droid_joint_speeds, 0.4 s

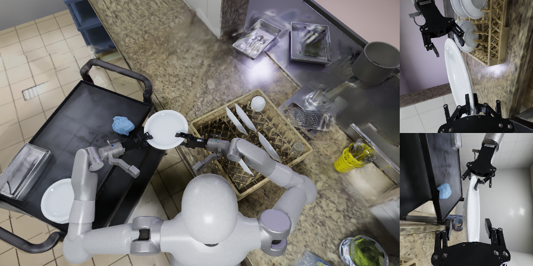R joints 56 37 -55 -116 -15 -3 36, 406 114 317, 31 92 -25, 13 22 97, 62. L joints 3 69 -18 -103 -4 -50 -45, 420 257 309, 50 -81 -30, -14 26 -95, 6. Camera -91 37 1308, 47 -1 -88, -2 -100 0

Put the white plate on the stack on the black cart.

[-0.13, 0.00, 0.09, -0.03, 0.07, -0.01, -0.02, 0.10, 0.00, 0.00, 0.00, 0.00, 0.00, 0.00, 0.00, 1.00]
